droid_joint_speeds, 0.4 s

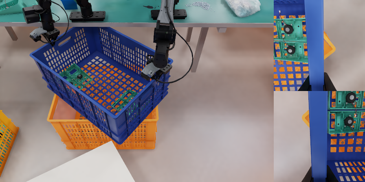R joints 169 131 80 -32 5 29, -416 -135 -63, -12 10 -99, 65 76 0, 12. L joints 123 99 29 -10 -2 -16, -138 429 -63, -12 12 -99, 65 76 1, 12. Camera -1089 -42 704, 62 0 -79, -2 -100 -2

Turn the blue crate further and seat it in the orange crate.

[0.00, 0.00, 0.00, 0.00, 0.00, 0.00, 1.00, -0.01, 0.01, 0.00, 0.01, 0.00, -0.01, 1.00]
